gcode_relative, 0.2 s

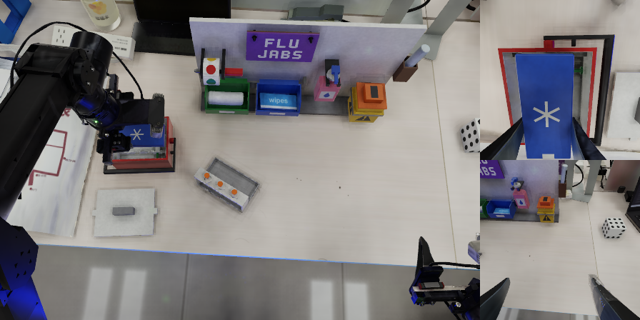R 233 -295 208, 87 7 -50, 9 -100 1, 83. L 429 238 76, 2 -17 -99, -100 -9 0, 46. Camera 162 13 759, 31 1 -95, 5 -100 1

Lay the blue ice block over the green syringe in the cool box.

T1 G91 G1 X0.0 Y0.0 Z0.0 A0.0 B0.0 C0.0 S83.8
T2 G91 G1 X0.1 Y-0.1 Z-3.2 A-0.4 B-0.4 C0.0 S34.2
